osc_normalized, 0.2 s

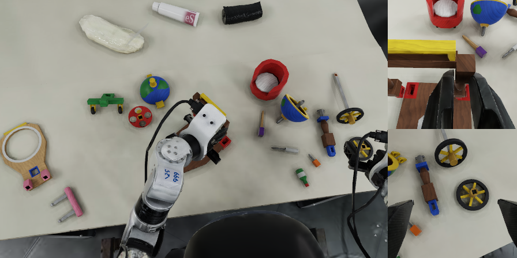R 230 -343 109, 69 -26 -68, -37 -93 -1, 82. L 319 -43 115, 50 -70 -51, -81 -59 1, 14. Camera 94 49 686, 37 -5 -93, -13 -99 0

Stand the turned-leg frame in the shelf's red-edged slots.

[0.000, 0.000, 0.000, 0.000, 0.000, 0.000, -1.00, 0.000, 0.000, 0.000, 0.000, 0.000, 0.000, 1.00]
